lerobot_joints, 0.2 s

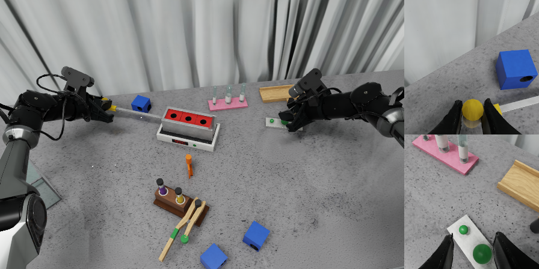R joints -12 110 -83 50 44 -80, 497 -251 70, 59 44 -68, 62 -79 2, 32. L joints 5 128 -113 -48 48 63, 594 241 73, 66 -49 -57, -59 -80 0, 17. Camera 8 50 657, 60 -8 -80, -14 -99 0
{"right_j1.pos": -11.6, "right_j2.pos": 109.6, "right_j3.pos": -82.8, "right_j4.pos": 50.2, "right_j5.pos": 44.2, "right_j6.pos": -79.7, "right_grip.pos": 32, "left_j1.pos": 5.0, "left_j2.pos": 128.2, "left_j3.pos": -113.0, "left_j4.pos": -47.5, "left_j5.pos": 48.3, "left_j6.pos": 63.3, "left_grip.pos": 17}

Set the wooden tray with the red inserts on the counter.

{"right_j1.pos": -15.3, "right_j2.pos": 112.4, "right_j3.pos": -85.9, "right_j4.pos": 52.4, "right_j5.pos": 44.4, "right_j6.pos": -80.5, "right_grip.pos": 32, "left_j1.pos": 5.0, "left_j2.pos": 128.2, "left_j3.pos": -113.0, "left_j4.pos": -47.5, "left_j5.pos": 48.3, "left_j6.pos": 63.3, "left_grip.pos": 0}
